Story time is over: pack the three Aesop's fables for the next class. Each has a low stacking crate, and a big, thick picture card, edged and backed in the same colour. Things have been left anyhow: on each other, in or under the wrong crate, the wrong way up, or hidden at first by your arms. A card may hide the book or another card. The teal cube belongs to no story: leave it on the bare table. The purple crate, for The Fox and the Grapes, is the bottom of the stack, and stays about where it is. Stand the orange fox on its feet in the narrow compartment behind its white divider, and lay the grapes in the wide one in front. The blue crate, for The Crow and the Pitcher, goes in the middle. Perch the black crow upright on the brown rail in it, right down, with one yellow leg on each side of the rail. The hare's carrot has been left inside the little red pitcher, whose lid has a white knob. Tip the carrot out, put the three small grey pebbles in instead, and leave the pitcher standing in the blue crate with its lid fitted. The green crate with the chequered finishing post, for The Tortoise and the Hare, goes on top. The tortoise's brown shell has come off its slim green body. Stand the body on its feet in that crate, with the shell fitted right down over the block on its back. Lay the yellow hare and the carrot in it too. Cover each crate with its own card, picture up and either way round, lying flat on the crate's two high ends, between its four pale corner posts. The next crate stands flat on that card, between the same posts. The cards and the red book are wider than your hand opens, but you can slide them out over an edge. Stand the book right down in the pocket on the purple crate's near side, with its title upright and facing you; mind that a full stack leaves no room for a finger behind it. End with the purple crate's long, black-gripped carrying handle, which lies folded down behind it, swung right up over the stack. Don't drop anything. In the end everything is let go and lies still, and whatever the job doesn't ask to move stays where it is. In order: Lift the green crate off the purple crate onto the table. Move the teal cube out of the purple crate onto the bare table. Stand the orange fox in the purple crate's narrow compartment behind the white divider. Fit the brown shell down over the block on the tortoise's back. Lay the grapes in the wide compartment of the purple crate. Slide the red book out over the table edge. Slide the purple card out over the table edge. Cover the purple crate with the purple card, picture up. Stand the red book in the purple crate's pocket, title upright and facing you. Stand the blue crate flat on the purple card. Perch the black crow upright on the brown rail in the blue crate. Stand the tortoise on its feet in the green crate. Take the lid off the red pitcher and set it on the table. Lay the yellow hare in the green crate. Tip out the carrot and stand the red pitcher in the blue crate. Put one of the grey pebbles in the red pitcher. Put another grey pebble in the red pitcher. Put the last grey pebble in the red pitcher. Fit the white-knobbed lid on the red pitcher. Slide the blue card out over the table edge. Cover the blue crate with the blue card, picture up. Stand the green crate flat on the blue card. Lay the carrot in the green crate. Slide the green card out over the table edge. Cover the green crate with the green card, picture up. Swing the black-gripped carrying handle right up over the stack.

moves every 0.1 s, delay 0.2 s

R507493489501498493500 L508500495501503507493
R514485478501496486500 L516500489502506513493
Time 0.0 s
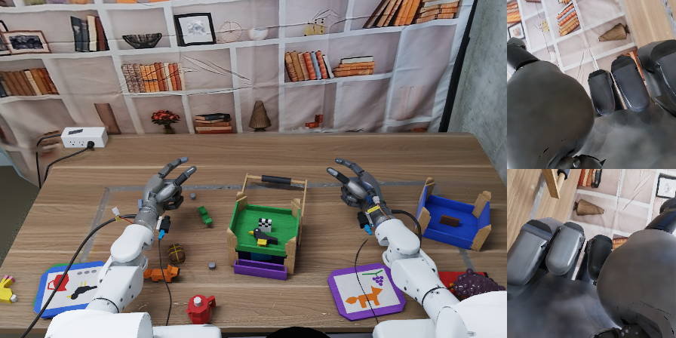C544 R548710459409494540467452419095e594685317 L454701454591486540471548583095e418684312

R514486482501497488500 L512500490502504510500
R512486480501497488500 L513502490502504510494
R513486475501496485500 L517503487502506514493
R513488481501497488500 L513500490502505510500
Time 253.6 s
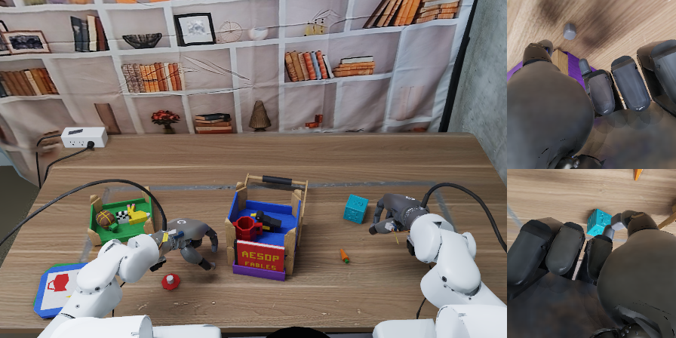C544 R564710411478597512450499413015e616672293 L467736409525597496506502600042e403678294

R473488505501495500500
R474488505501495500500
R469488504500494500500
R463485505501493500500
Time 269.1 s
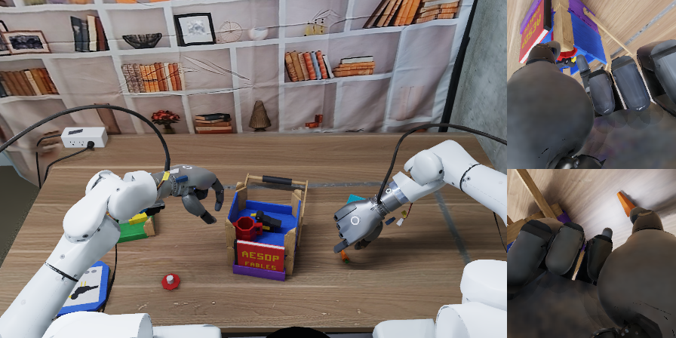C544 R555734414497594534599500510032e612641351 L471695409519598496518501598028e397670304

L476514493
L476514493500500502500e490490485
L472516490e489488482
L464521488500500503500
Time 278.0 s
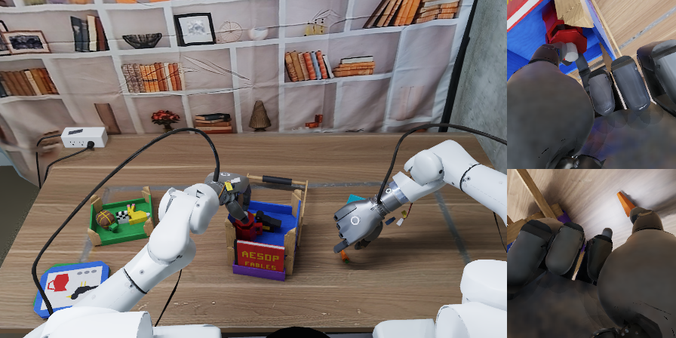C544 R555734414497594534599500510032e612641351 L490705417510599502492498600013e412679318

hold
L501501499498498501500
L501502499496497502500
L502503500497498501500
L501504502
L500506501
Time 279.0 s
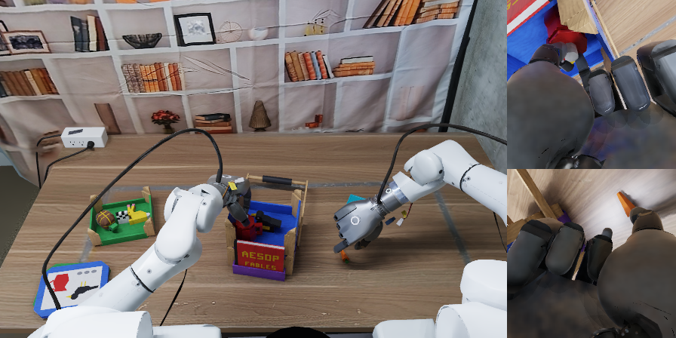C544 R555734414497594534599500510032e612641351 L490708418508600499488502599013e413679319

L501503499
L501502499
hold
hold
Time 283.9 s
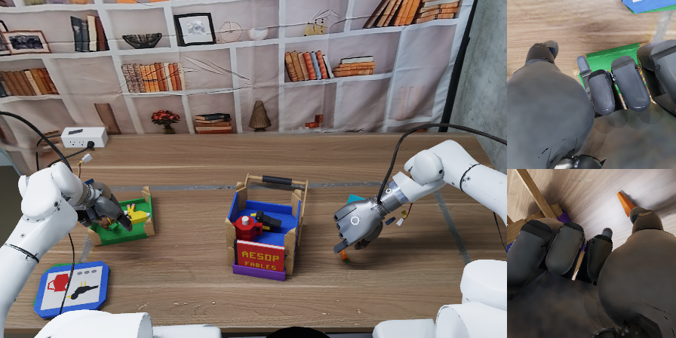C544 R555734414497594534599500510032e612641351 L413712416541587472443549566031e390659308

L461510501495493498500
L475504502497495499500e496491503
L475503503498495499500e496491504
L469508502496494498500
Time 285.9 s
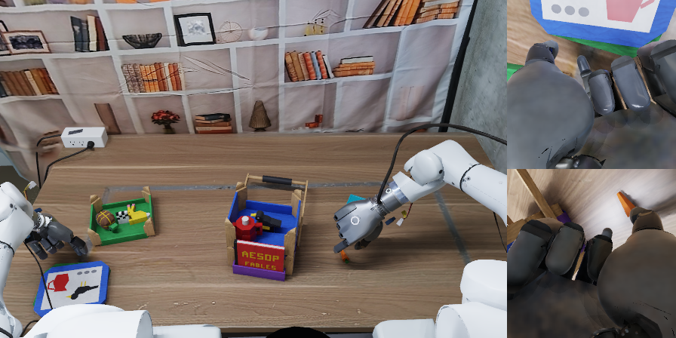C544 R555734414497594534599500510032e612641351 L381737414559575469434567535031e393658320

L500503502
hold
L500498502
L500498502
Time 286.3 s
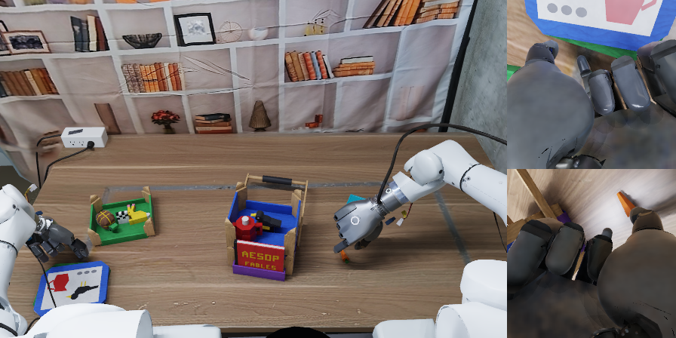C544 R555734414497594534599500510032e612641351 L381739414560574470434568533031e394658321

L500498501
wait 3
L499506498
L498512496
L499511494
L501506492
L500502489
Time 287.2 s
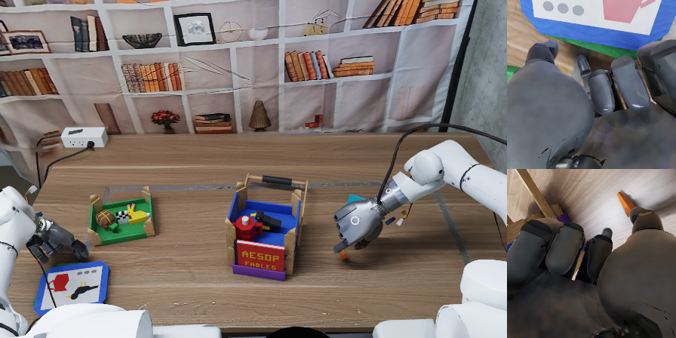C544 R555734414497594534599500510032e612641351 L381741413560574470434567533031e394659320

L499501485
L498501482
L499502480
L499503480
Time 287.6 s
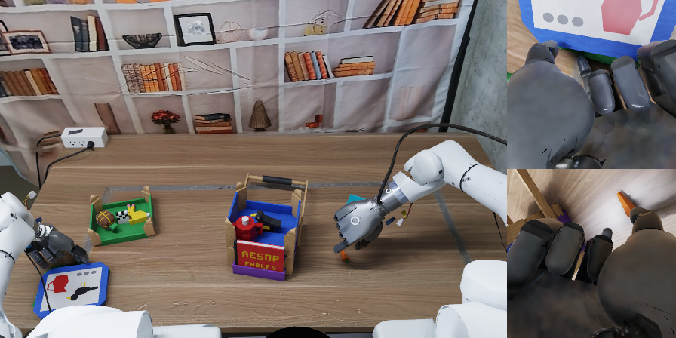C544 R555734414497594534599500510032e612641351 L381741410561574470434567534031e392659315

L499503480
L498497488
L498491495
L501493497
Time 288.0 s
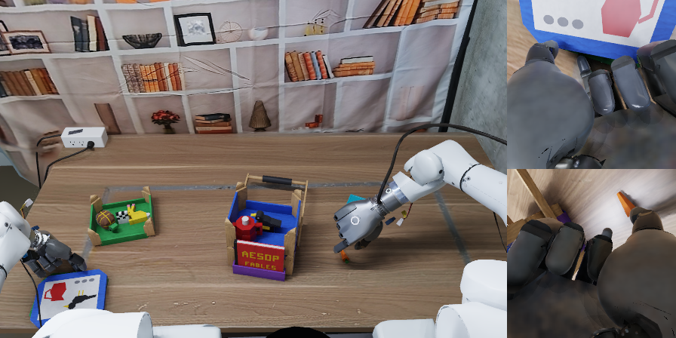C544 R555734414497594534599500510032e612641351 L381740404560574470434567533031e390659309

L504497495
L503501487
L501501481
L498502479
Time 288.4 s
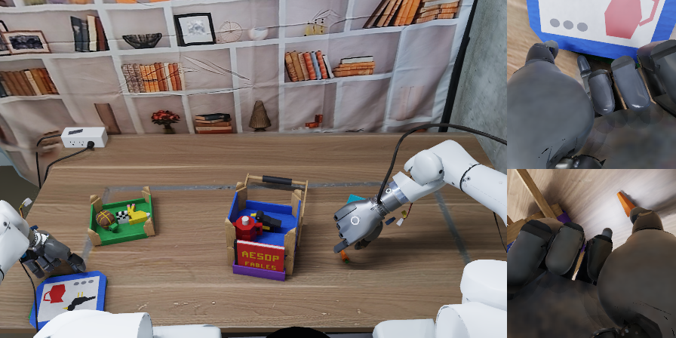C544 R555734414497594534599500510032e612641351 L383738401561574470434568534031e389658306

L499503481
L499502484
L499502490
L499502491
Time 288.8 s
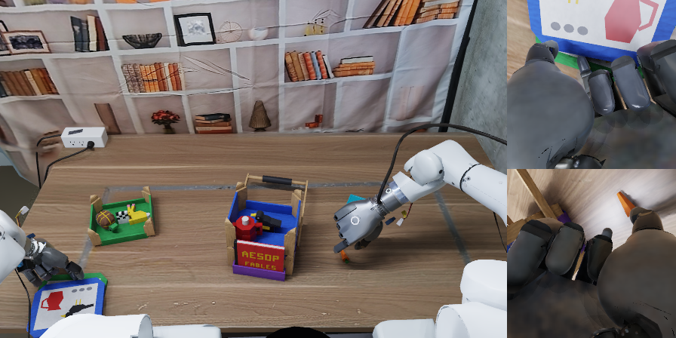C544 R555734414497594534599500510032e612641351 L383739395560574470434567534031e388657300

L499501492
L499501491
L499501490
L499501490
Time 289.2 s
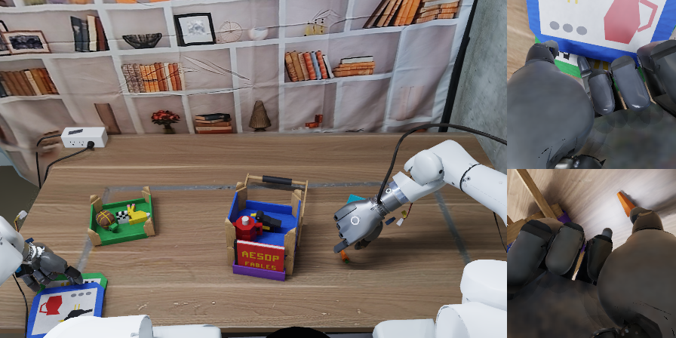C544 R555734414497594534599500510032e612641351 L383739393560574470434567534031e387657298

L499501492
L499501496
L500501498
hold
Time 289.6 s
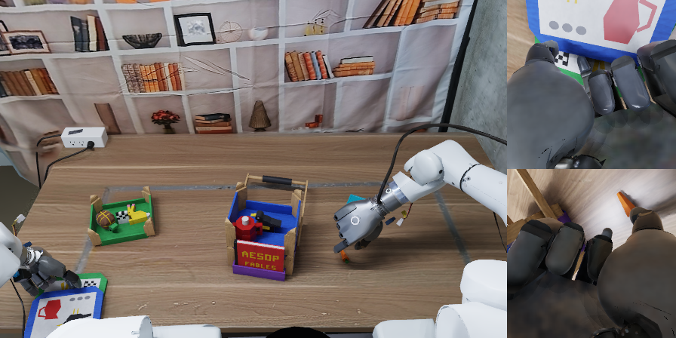C544 R555734414497594534599500510032e612641351 L383739391560574470434567534031e387656295

hold
L499493502
L500485505499498500500
L500483499496492498500
L501485492494486497500
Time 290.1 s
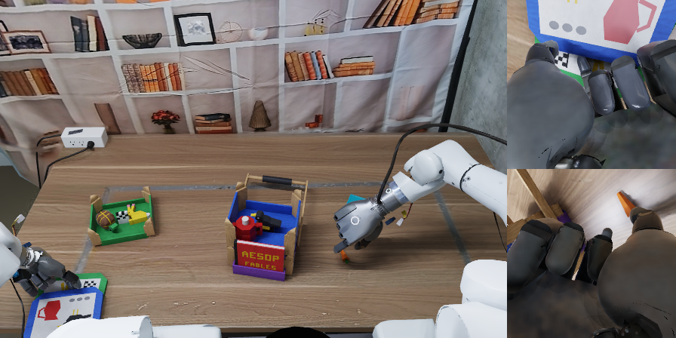C544 R555734414497594534599500510032e612641351 L383737391561573470434568532031e387655296

L501489487492483496500
L502491484492484496500
L502492484492484496500
L501491484492484497500
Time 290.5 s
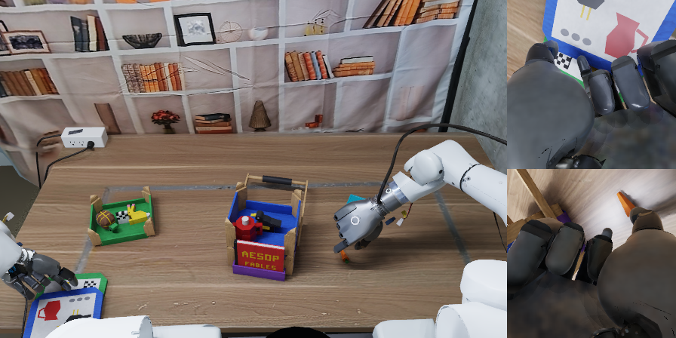C544 R555734414497594534599500510032e612641351 L383733386571567477433574509031e386653296

L501491482492483496500
L501491481493483496500
L501492479494483495500
L502491477496483494500
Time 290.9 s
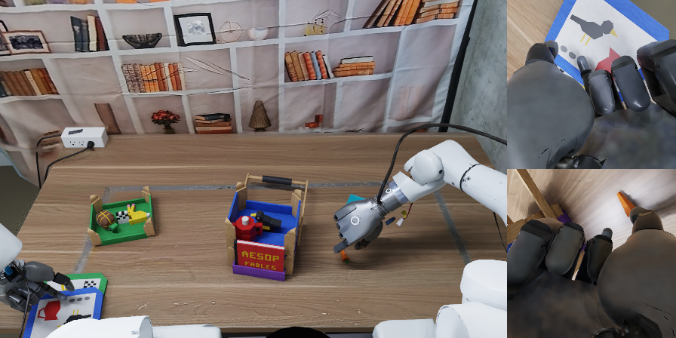C544 R555734414497594534599500510032e612641351 L384729377580559490440578482031e385651293

L501491472500483493500
L497492467502483494500e490466457
L494491461507484494500e499484437
L494492456511485493500e510502422
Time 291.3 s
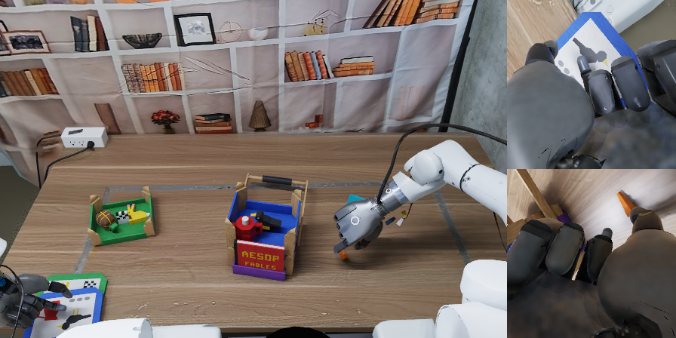C544 R555734414497594534599500510032e612641351 L387726371586550505453584473031e385649284

L493499456513487493500
L497502463514489493500
L500507471513489493500
L500511476512488492500e530511454
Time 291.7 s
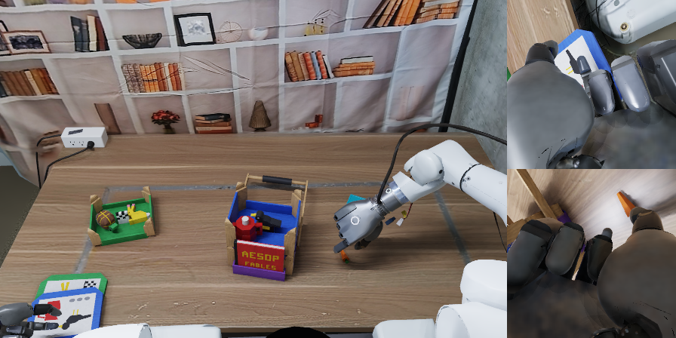C544 R555734414497594534599500510032e612641351 L387724357588538529465592483031e390650260

L500518483509485490500e527513468
L497525485505484490500
L499529491503485490500
L501525498502487491500
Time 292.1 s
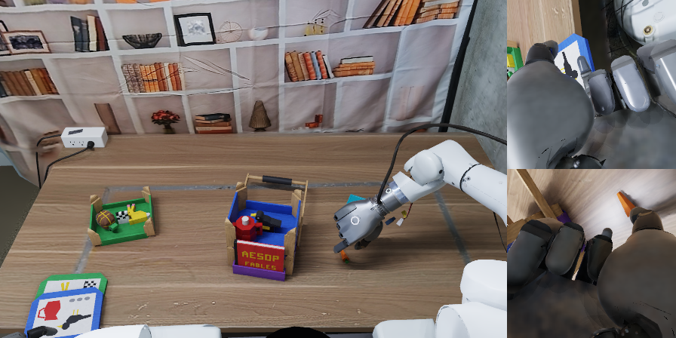C544 R555734414497594534599500510032e612641351 L387730350584523550479597490031e402656246

L501520502501489493500
L501511503501494496500
L501509502501495496500
L500509502501495496500
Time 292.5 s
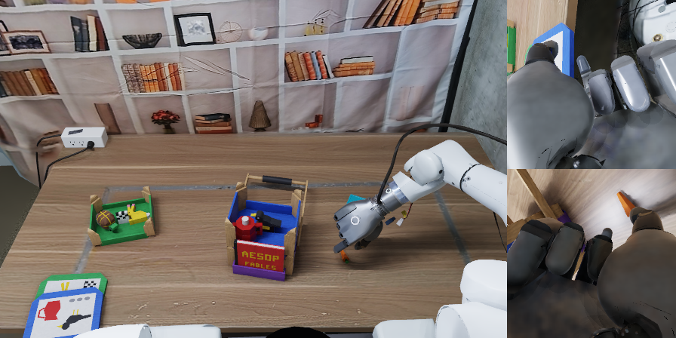C544 R555734414497594534599500510032e612641351 L387738349577514562490599490031e409663244

L501510501500495497500
L501509502500495497500
L501508501500496497500e503503500
L501508501500496497500e502502500
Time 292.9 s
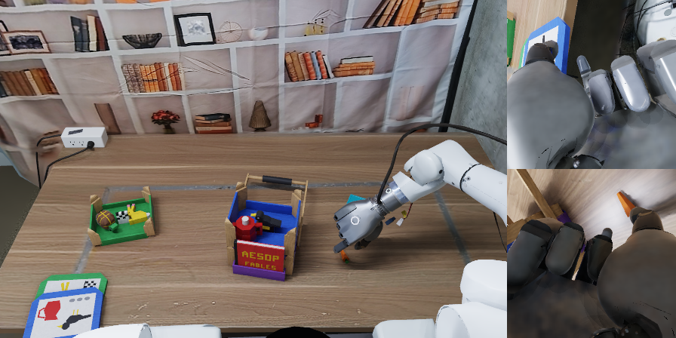C544 R555734414497594534599500510032e612641351 L387742350573510567495599490031e411666245

L500509500500496498500
L500508499500497498500
L500504501
L500500502
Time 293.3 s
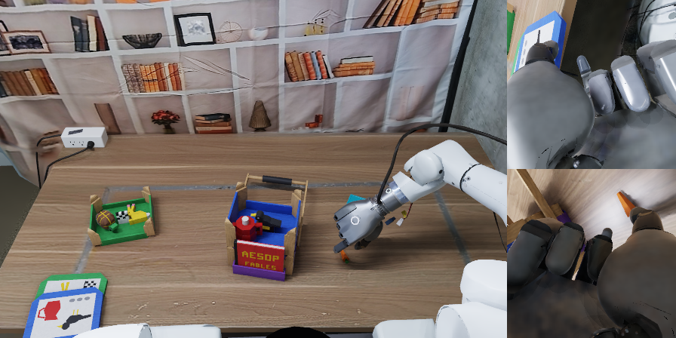C544 R555734414497594534599500510032e612641351 L387745349571509570498599489031e412667245

L501499502
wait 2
L500500504
L500500506
L500500508
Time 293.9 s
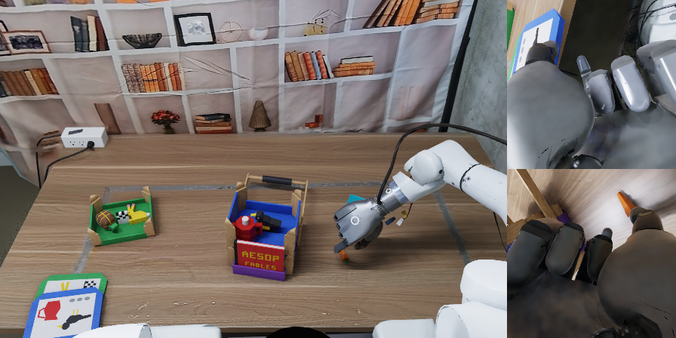C544 R555734414497594534599500510032e612641351 L387745350570508571499600490031e412668246

L499500508
L499500508
L499500505
L500500506
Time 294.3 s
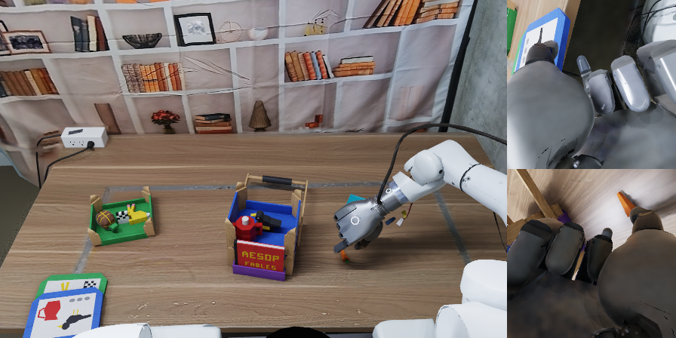C544 R555734414497594534599500510032e612641351 L387744353570507571499600490031e411669248

L499501506
L499500508
L499501508
L499500508
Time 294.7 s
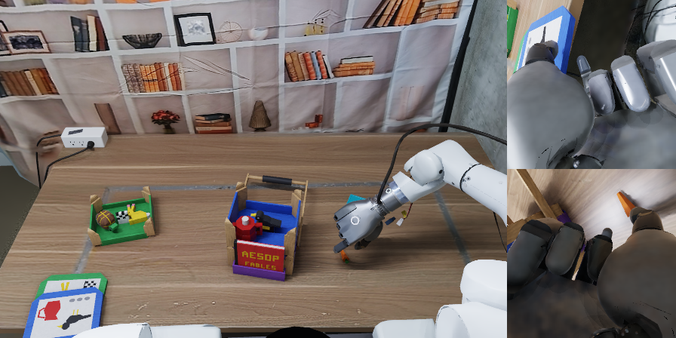C544 R555734414497594534599500510032e612641351 L386744355570508571499600490031e411669249

L500500505e495496501
L499500506e494496501
L498503504
L499502505
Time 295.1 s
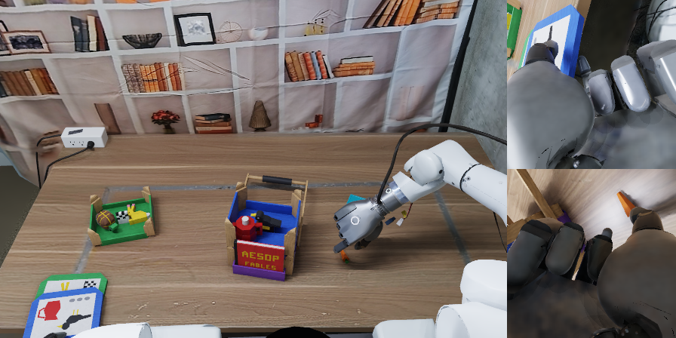C544 R555734414497594534599500510032e612641351 L386744358570507571499600491031e409669251

L499500508
L499500508
L499501505
L500501502500500500467
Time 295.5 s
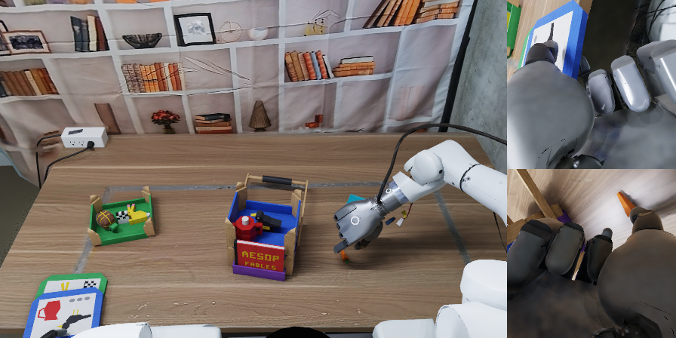C544 R555734414497594534599500510032e612641351 L386744361570507571499600490031e408670253

L500501500500500500467
L500500500500500500494
L499500500500499500494
L499500500500500500494
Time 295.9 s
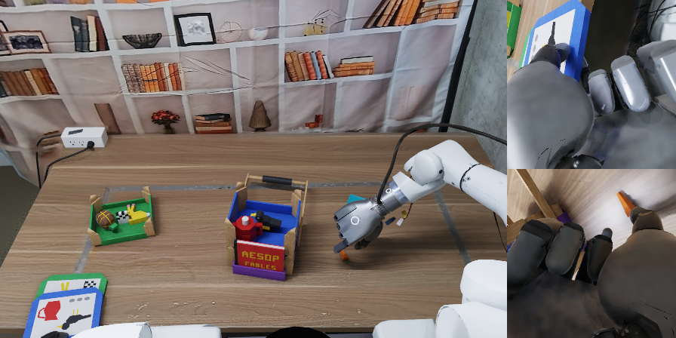C544 R555734414497594534599500510032e612641351 L386744361570507571499600490008e408670254

Le497496498
hold
hold
hold
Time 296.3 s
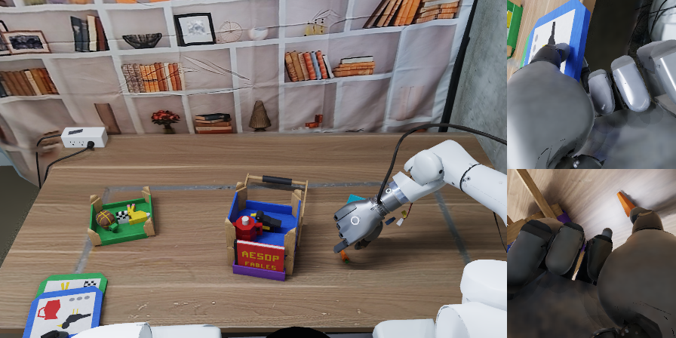C544 R555734414497594534599500510032e612641351 L386744361570507571499600490008e408669253

hold
hold
L500483500
L500465501500501500494
L498448502501502501494
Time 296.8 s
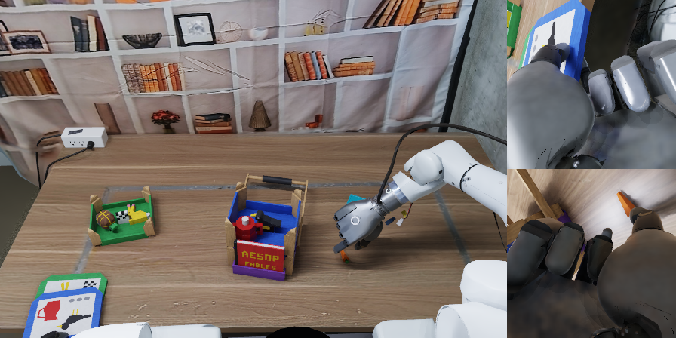C544 R555734414497594534599500510032e612641351 L386743361570507571500599489008e407668253

L496441501501503502494
L497438501500504502494e480471493
L498438502500504502494e477467495
L508447503499507502494
